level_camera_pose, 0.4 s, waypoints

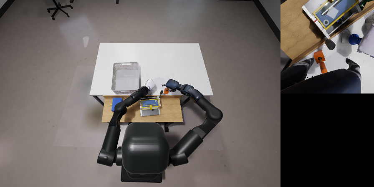R 241 888 430, -17 98 7, -82 -18 54, 67, tips -17 83 170, -18 165 178, -22 93 113, -40 97 114, -58 100 109. L 95 1006 516, -28 86 42, 83 1 55, 40, tips -12 104 157, -12 168 164, 3 107 105, 22 112 108, 41 115 108. Camera 1116, 1 92 40, 100 -1 0
R560722357483598507418482554067t500500500i500500500m500500500r500500500l500500500 L524752379472586542583501555040t500500500i500500500m500500500r500500500l500500500

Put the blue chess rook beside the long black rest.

R560722357483598507418482554073t500501500 L517746360484586547589492544000
